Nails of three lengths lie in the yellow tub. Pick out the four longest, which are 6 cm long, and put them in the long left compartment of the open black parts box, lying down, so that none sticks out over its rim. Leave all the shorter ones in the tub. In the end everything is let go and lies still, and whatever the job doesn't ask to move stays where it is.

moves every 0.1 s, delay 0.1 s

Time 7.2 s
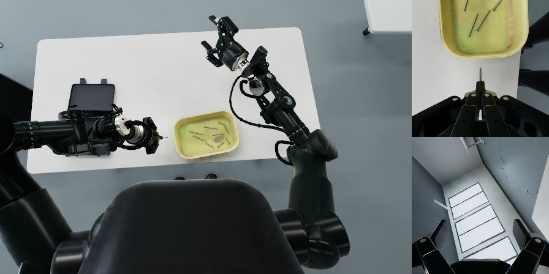C581 R505666366437512577529412537089e577652261 L463703281525597506485498599002e406595262

L465492507501486501499
L463494506501485501499e486484484
L464494506501485501499e489483485
L464494507502486501499
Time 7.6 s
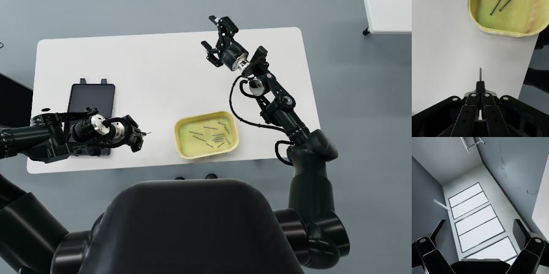C581 R505666366437512577529412537089e577652261 L448700283521597512465496593002e400590256

L465495507502486500499
L464497505501486500499
L464498506501485501499e492491487
L464499506501485501499e495491489
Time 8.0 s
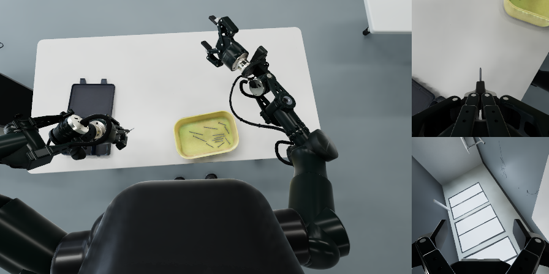C581 R505666366437512577529412537089e577652261 L435699285518597517449494586002e394587249

L464498508502486501499
L464499507501486501499
L464500507501485501499
L464502505501485501499
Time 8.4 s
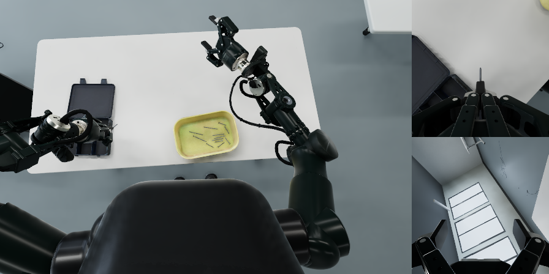C581 R505666366437512577529412537089e577652261 L419699288512597522431492572002e390585244

L463503505501486501499
L463504505501486500499e497500495
L464504505501485500499e498500497
L464504505501486501499
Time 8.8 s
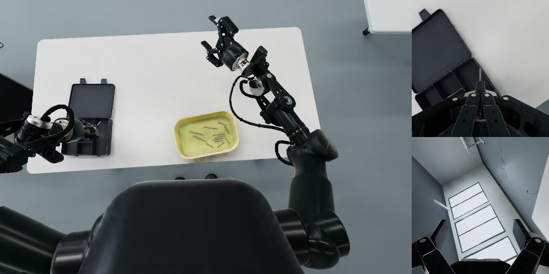C581 R505666366437512577529412537089e577652261 L404700290506596525417491555002e388586241

L464506506501486501499
L464509504501485501499
L465510504501485501499
L465512503501486501499
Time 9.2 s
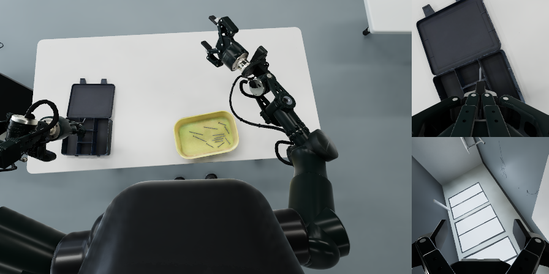C581 R505666366437512577529412537089e577652261 L390702293499596528408489536002e386588240

L467513504501486501499
L482509502500492500499
L485511502500494500499
L484513503500492500499
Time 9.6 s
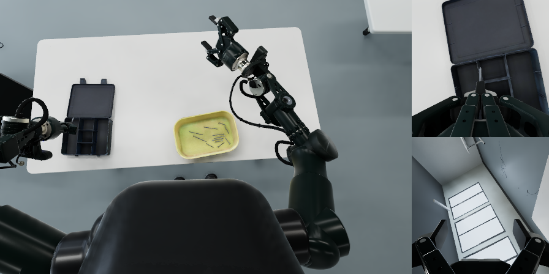C581 R505666366437512577529412537089e577652261 L379707295494596528403488521002e386592241

L483513502500492501499
L491508501500495501499
L495509500500496500499
L496511501501496500499
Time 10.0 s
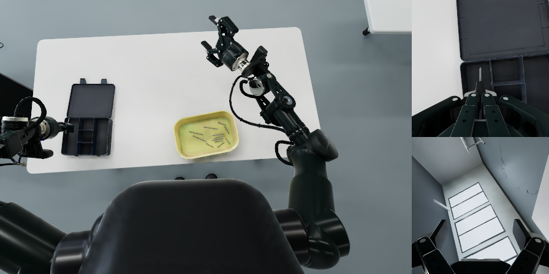C581 R505666366437512577529412537089e577652261 L373710295490596528402487512002e386595243

L496511501500496500499
L497509500500497500499
L498507501500497500499
L498507500500497500499
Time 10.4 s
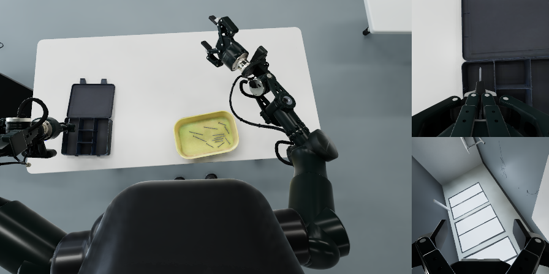C581 R505666366437512577529412537089e577652261 L372714296489595528401487506002e387599245

L498507501500497500499
L497508500500497500499
L499505501
hold
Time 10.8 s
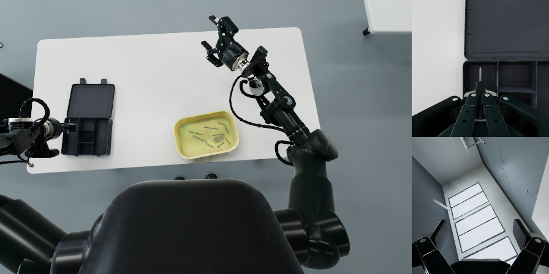C581 R505666366437512577529412537089e577652261 L371717296488595527401487502002e387601246

hold
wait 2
L496514501
L493529502
L495526498
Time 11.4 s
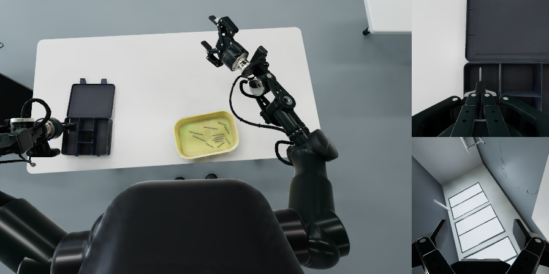C581 R505666366437512577529412537089e577652261 L369721297487595528401486501002e388604247

L499518497
L501515500
L502510500500500500514
L502504499500500500511
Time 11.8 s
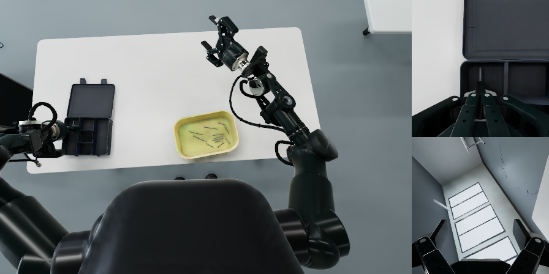C581 R505666366437512577529412537089e577652261 L368728296487595527401486501003e389611250

L500500500500500500507
hold
hold
hold
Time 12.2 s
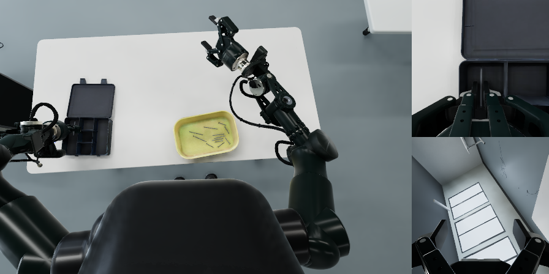C581 R505666366437512577529412537089e577652261 L368728296487595528401486501012e389611250

L501489500500503500500
L501478500500505500500
L510474500500508499500
L522476499500512499500
L530481498500514498500
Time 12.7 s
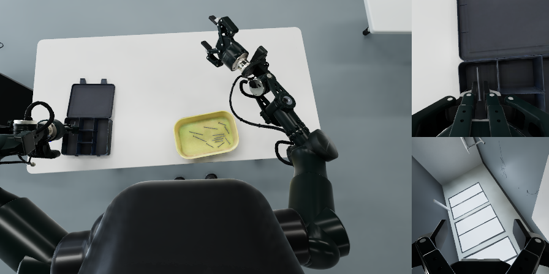C581 R505666366437512577529412537089e577652261 L372721296491596528402487512012e388604248

L532485499501514498500e496485491
L534488498501514499500e497488493
L534490497500514499500
L535491498500514498500
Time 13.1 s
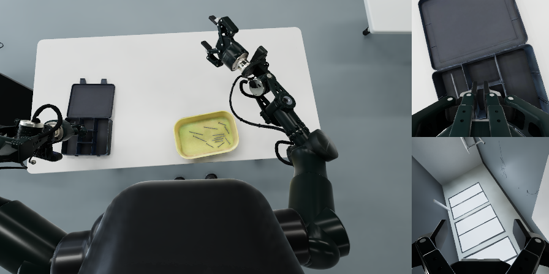C581 R505666366437512577529412537089e577652261 L386716294499596529406489532012e387598245

L535492498500514498500
L535493497500515499500
L535494497500515499500
L536494497500515499500
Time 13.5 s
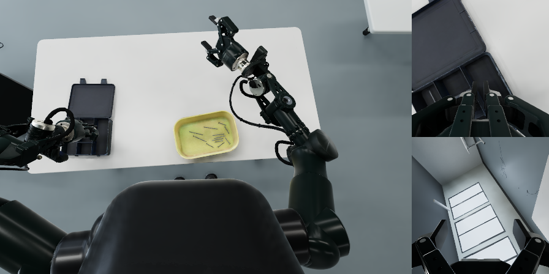C581 R505666366437512577529412537089e577652261 L400713293507596528415491552012e388594246

L536494497500515499500
L536495497500515499500
L536496498500515498500e504500505
L537496498500515498500e505501506
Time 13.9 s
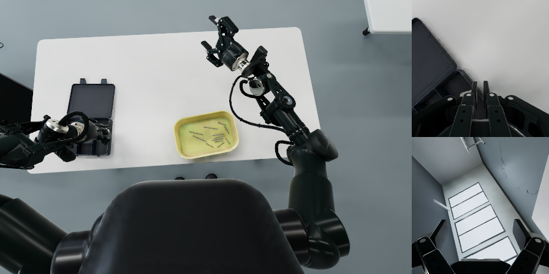C581 R505666366437512577529412537089e577652261 L415711292514596526428492569012e391593249

L536497495499514499500
L537497495499515499500
L538496497500516498500
L537497496500515498500
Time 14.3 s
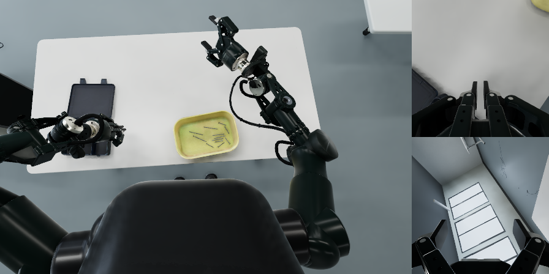C581 R505666366437512577529412537089e577652261 L429709290521595521444494583012e395593253

L537498496500515499500
L538498496500516499500
L538498496500516498500
L537499496500515498500
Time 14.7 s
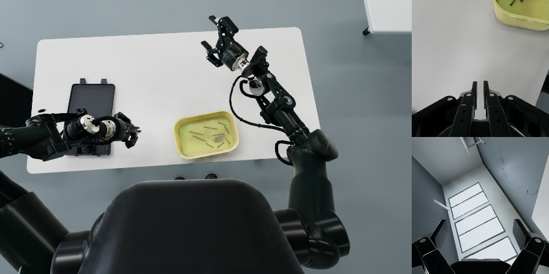C581 R505666366437512577529412537089e577652261 L444709288527595516463495593012e401593258

L536499497500515499500
L537500497500515499500
L536500498500515499500e518507512
L536501497500515499500e519508511
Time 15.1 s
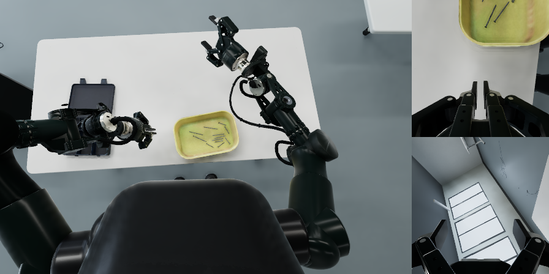C581 R505666366437512577529412537089e577652261 L459708287532594509484496599012e409594263

L536502496500515499500
L536503495500515499500
L537503496500515498500
L537504497500515499500
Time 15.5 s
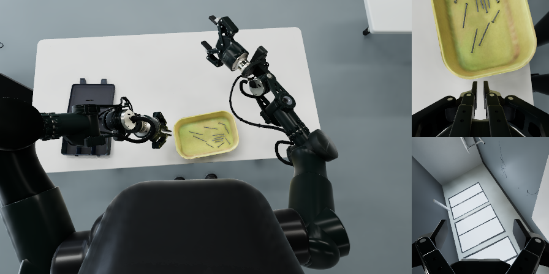C581 R505666366437512577529412537089e577652261 L474709285535594502506496600012e418597268

L536506497500515499500
L522504497500509499500
L517505497500508499500
L519507498500509500500e511514503
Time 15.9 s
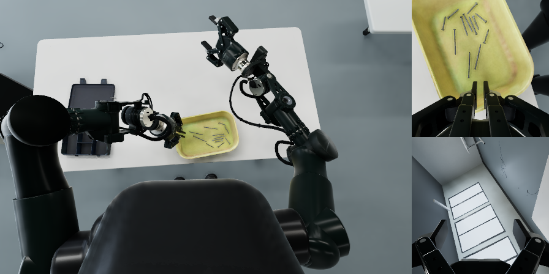C581 R505666366437512577529412537089e577652261 L485711284536593496523496597012e427600270

L521507497500509500500e511516503
L513504497499505499500
L508506498499504499500
L507509500500505499500
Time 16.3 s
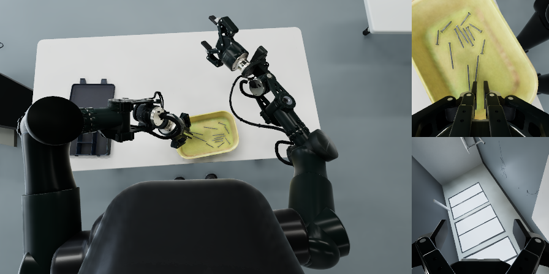C581 R505666366437512577529412537089e577652261 L492713283536593492533496594012e431605271

L506509498500505500500
L505507498500504500500
L505506499500503500500
L503507499500503500500e501511500
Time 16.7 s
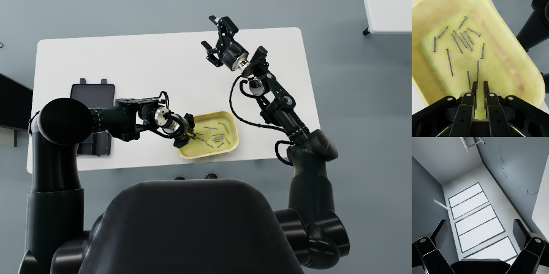C581 R505666366437512577529412537089e577652261 L495716283536593490538495592012e434608272

L504507499500503500500e500512500
L505506499499502500500
L502503499
hold
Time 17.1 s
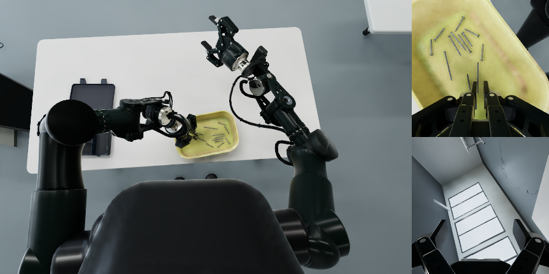C581 R505666366437512577529412537089e577652261 L496718283536593488541496591012e435611272

hold
hold
L506514500
L513527500
L511522497
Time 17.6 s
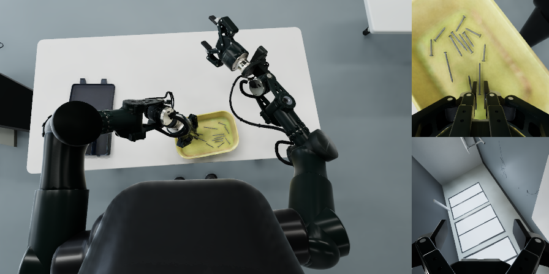C581 R505666366437512577529412537089e577652261 L498722284536593488542495591012e437614272

L505516497
L500516500
L499513499e498516497
L501508498
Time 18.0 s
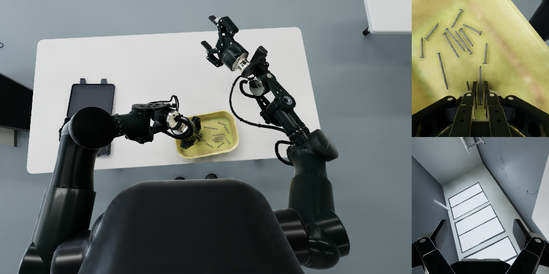C581 R505666366437512577529412537089e577652261 L499729283535593488542496590012e440621271

L501503500500500500488
L500502500500500500488
hold
hold
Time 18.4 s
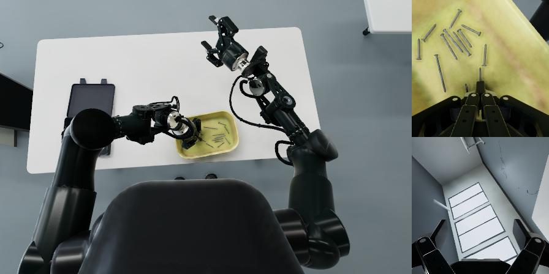C581 R505666366437512577529412537089e577652261 L500730283536593487542496590002e440623270

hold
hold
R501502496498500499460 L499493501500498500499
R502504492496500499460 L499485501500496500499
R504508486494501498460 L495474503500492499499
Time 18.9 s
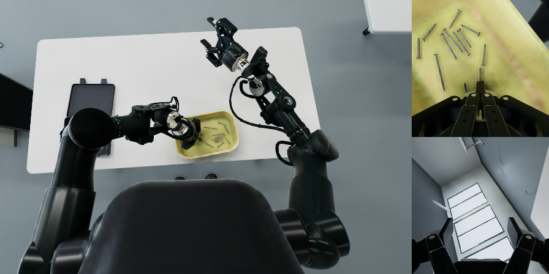C581 R505666365437513576529412539066e578652261 L500728282536593488541497591002e438622270

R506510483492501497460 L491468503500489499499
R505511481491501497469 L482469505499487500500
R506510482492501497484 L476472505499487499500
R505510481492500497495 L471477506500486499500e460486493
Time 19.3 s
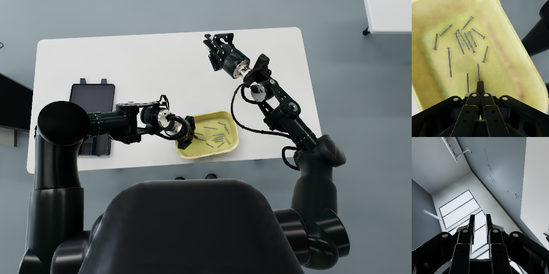C581 R507670358439525575526416548016e583653258 L495717283538592492525498597000e428614271

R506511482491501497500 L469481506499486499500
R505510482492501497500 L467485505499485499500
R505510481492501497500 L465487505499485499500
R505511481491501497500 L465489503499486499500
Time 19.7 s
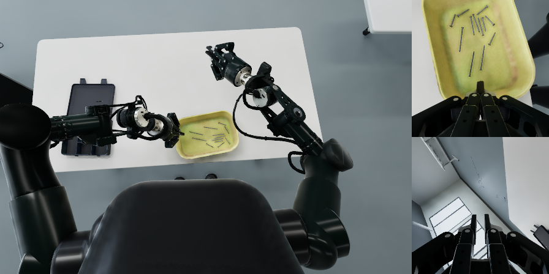C581 R509675350441537572523422558013e587652255 L482710285540592499505499600000e413608267

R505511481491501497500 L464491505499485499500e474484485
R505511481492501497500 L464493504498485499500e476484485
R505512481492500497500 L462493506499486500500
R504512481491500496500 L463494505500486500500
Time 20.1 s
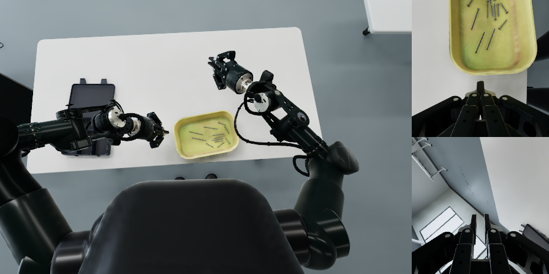C581 R511679343444548568520429567013e590652253 L468706286541591505484502599000e402604261

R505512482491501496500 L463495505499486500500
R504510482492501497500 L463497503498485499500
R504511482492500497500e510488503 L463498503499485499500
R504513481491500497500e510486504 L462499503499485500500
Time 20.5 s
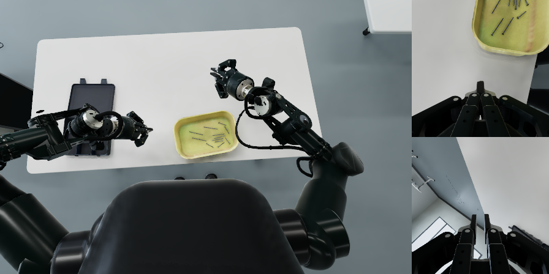C581 R512684335447559561518438576013e592650252 L454704288540591512465503594000e393601253

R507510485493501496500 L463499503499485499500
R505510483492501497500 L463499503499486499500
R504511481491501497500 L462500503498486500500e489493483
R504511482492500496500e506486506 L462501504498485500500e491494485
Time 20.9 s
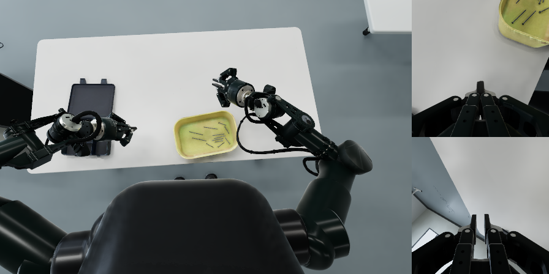C581 R515689327451569554517447583013e595646253 L439704289538591518446505584000e386599244

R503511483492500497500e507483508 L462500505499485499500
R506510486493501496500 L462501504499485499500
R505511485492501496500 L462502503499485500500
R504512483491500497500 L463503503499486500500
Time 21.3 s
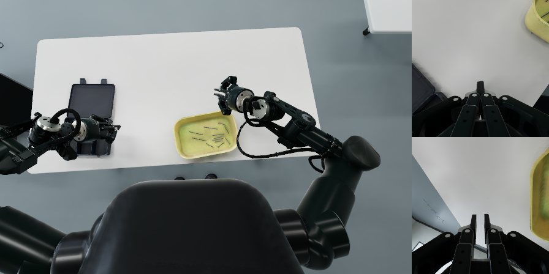C581 R516694321455576546516456588013e597642255 L426704291535591524432507573000e383598239

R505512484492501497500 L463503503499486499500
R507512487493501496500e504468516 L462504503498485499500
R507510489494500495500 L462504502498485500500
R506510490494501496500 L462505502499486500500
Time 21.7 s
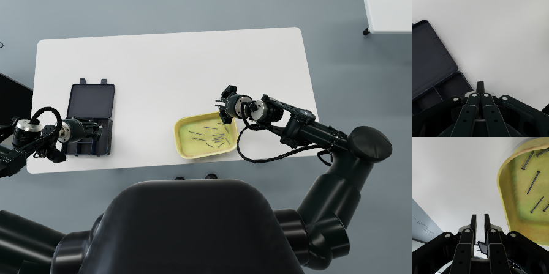C581 R518701311459585534514469594013e598633260 L409705293530591530417510555000e380598234

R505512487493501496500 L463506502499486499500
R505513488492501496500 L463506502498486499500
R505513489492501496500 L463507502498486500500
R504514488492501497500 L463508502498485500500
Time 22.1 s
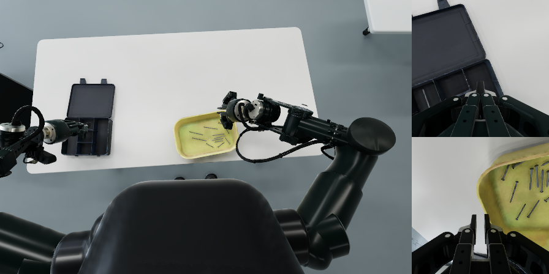C581 R520706305464590524515480597013e596628264 L394707294525591534408512537000e379600232

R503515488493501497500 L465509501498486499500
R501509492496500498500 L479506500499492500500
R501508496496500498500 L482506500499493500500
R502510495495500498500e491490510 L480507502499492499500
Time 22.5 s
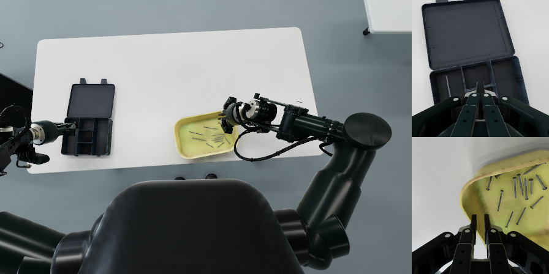C581 R521711301467593516515489598013e594627266 L383710295520591536403513521000e379602233

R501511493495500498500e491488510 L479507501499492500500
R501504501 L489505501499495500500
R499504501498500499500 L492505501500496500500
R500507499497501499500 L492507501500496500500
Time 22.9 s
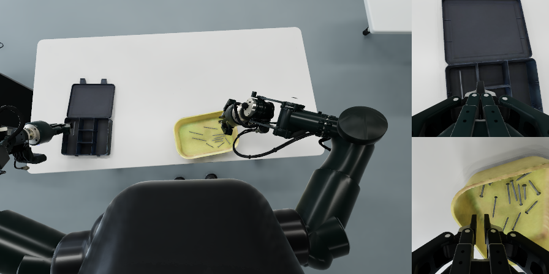C581 R521715299469595510515494599013e591624269 L376712295517592537402514511000e379605234

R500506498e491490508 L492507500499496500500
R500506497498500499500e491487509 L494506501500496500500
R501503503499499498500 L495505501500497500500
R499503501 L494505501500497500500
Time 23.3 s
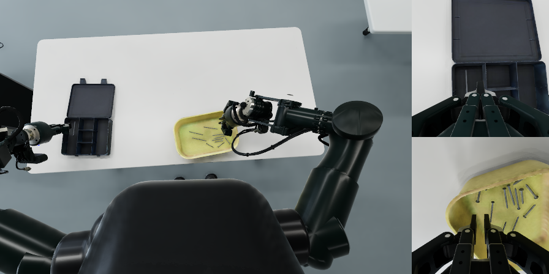C581 R522717298471595507516497599013e588622271 L373715296515592537401514506000e380607235

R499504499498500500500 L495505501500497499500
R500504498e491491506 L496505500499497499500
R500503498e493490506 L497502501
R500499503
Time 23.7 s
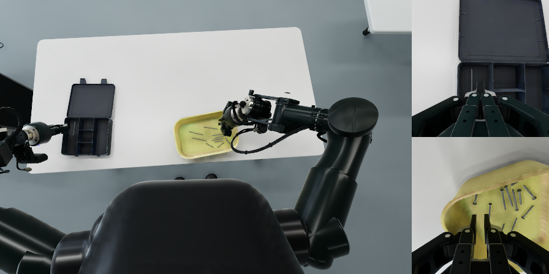C581 R522719298471596505516500599013e586620273 L371717296514592537401514502000e380609236

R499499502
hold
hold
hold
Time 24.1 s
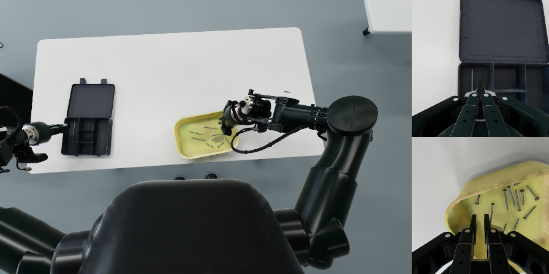C581 R522719298471596505516499599013e585620273 L371717296514592537401514502000e380609236

hold
R492503495
R484506490
R481516486
R483525487e479511507
R491524491e480506507
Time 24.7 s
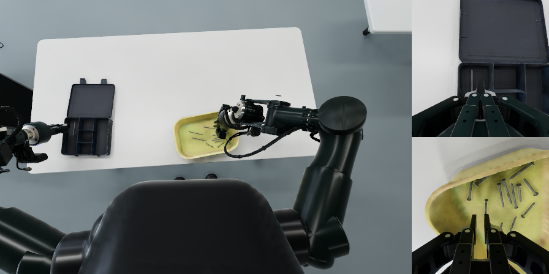C581 R517722296471596506516498599013e583623274 L371717296514592537401514501000e380609236

R497518499
R499511502
R500508499
R501504499499500499487
